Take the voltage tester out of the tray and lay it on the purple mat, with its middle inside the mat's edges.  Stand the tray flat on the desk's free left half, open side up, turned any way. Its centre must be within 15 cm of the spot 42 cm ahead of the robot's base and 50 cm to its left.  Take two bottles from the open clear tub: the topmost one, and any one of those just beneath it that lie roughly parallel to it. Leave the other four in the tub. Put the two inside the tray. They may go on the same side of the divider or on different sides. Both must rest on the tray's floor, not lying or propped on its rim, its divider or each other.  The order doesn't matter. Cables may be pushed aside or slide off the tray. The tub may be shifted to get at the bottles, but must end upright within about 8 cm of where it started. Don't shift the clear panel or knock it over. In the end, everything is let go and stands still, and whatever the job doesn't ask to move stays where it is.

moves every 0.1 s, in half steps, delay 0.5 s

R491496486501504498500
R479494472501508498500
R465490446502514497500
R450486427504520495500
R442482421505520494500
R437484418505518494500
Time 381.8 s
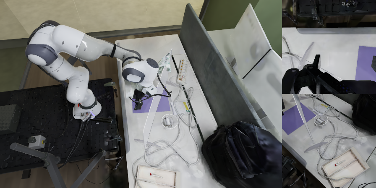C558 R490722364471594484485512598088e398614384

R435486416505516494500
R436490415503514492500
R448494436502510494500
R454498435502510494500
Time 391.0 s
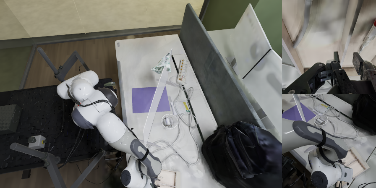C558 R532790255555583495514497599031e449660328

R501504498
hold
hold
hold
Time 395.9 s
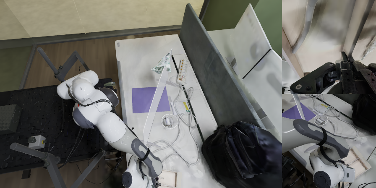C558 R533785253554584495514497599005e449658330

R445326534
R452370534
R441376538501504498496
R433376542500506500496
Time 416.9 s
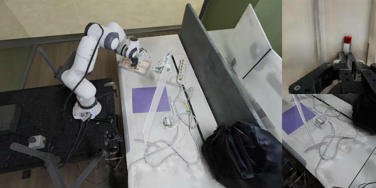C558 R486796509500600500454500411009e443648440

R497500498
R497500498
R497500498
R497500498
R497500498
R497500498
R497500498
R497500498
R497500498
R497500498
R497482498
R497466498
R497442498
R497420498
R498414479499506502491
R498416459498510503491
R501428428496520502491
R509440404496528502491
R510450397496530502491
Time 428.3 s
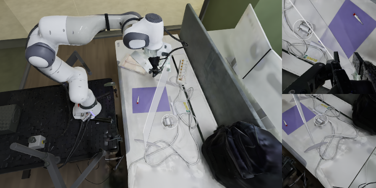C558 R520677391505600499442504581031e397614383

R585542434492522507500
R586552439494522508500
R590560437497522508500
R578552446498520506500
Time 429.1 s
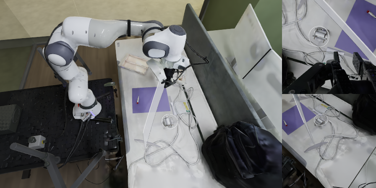C558 R537683376498600495457503590031e418615385

R566578449499518502500
R564586451499518502500
R562594447500520503500
R556582452499516502500
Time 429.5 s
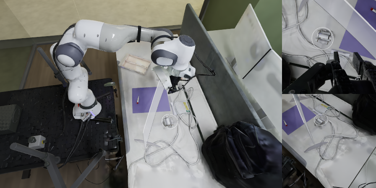C558 R543691370493600497463501593031e428617386

R554586451499518502500
R552592451500518503500
R550602450500518503500
R546588452499516502500
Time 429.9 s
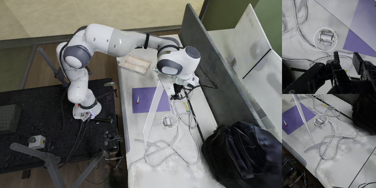C558 R547700366491600499468498595031e435620385

R543594452499516502500
R540596453499518502500
R539606452502518501500
R535590454499516502500
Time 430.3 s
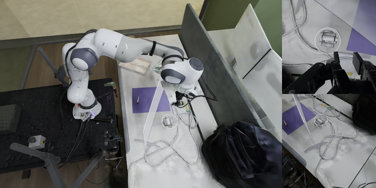C558 R551710362488599502474495596031e442623385

R532596454499516502500
R532600454500516503500
R530610453502518501500
R528594456499514502500
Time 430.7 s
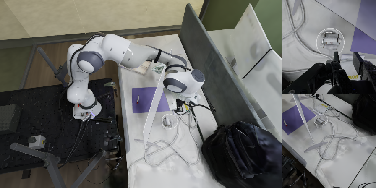C558 R553722359486599505479492597031e449627384

R526600455499514502500
R525604456500514503500
R524612455502516501500
R522598457500514500500
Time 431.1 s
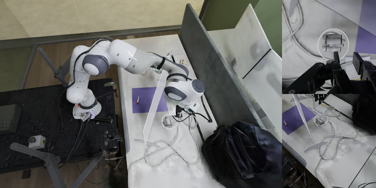C558 R554733356484598509485489598030e454631382

R521596458500512500500
R519588462500510500500
R519582464500510500500
R518576466500508500500
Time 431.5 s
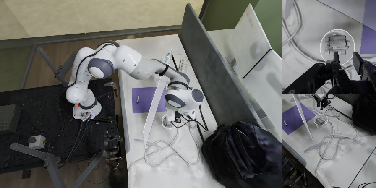C558 R554744353483598513491486599030e459635381

R518570469500506500500
R519560472
R519554472498504499500
R518552473
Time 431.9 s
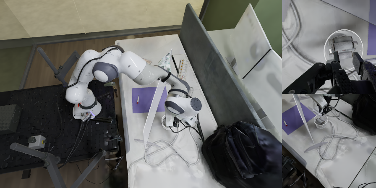C558 R554754350482597516497484599030e463640379

R518550473500504497500
R515552474e519530474
R515552474498504499500
R513548472
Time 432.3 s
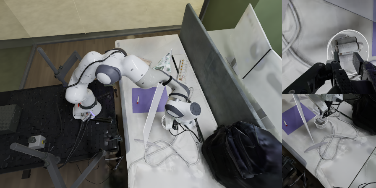C558 R554760349481597517500482598030e466643378

R512542471
R513538472
R514534475
R514534475
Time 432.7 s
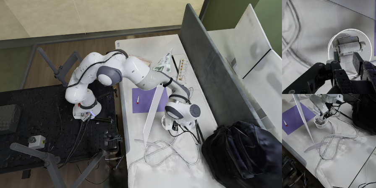C558 R555762349482597519501481598030e467644377

R512534474
R508532476
R504524481
R503512490
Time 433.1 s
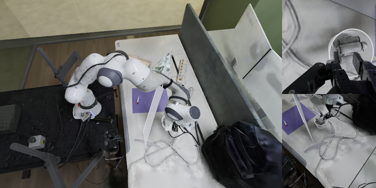C558 R555764348482596519501480598030e468646376

R502500497
R502492501
R500492503
R496494502
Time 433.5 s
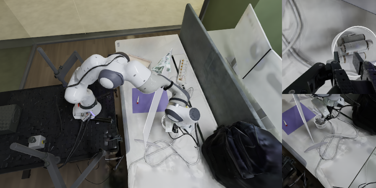C558 R556767346482597519502481598030e469647375

R493496502
R492496504
R492496504
R492496504
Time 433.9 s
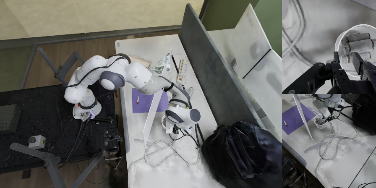C558 R557769345482597517501483598030e470649374

R492496504
R492496504
R492496504
R492496504
R493496502
R496498502
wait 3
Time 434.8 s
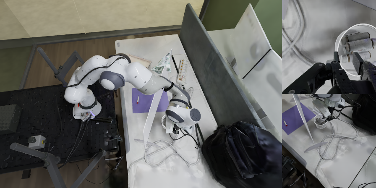C558 R557769345482597517502483598030e470649374

hold
hold
R502514497500500500494
R503528492501500498494
